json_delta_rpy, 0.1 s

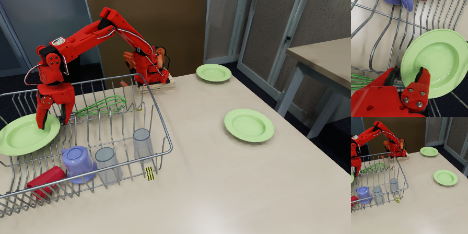R 145 -268 53, 11 -17 -98, 33 -92 20, 30. Camera 562 -98 382, -72 22 -66, 28 96 1

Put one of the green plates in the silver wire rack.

{"arm": {"position": {"x": 2.3, "y": 6.8, "z": 5.4}}}
